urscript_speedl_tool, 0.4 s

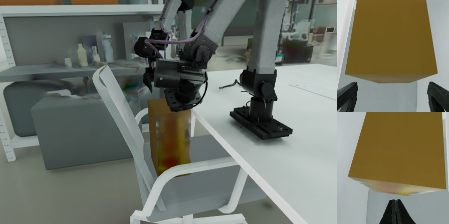R 20 257 703, -24 71 66, 93 -3 37, 0. L -39 248 925, 18 70 -69, -97 1 -24, 72. Camera 302, -1 36 93, 100 3 0

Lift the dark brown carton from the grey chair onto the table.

speedl(in_tool([-0.039, 0.007, 0.039, 0.02, 0.02, -0.02]), a=5) # right
rq_move(255) # right
speedl(in_tool([-0.056, 0.000, 0.037, -0.01, 0.26, 0.02]), a=5) # left
rq_move(51) # left
